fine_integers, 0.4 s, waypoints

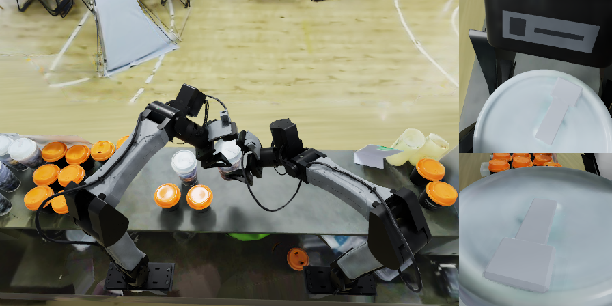R 290 22 222, 11 92 -38, 99 -12 -1, 98. L 296 40 266, 7 -67 -74, -99 -11 0, 86. Camera -134 10 890, 56 3 -83, 2 -100 -2
29001,2164,22230,-16007,-13995,-10621,9820,29627,4045,26627,18959,-17055,7335,8579

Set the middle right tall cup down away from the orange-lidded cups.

29448,2884,21899,-16203,-13810,-10692,9820,29638,4044,26631,18960,-17054,7336,8554
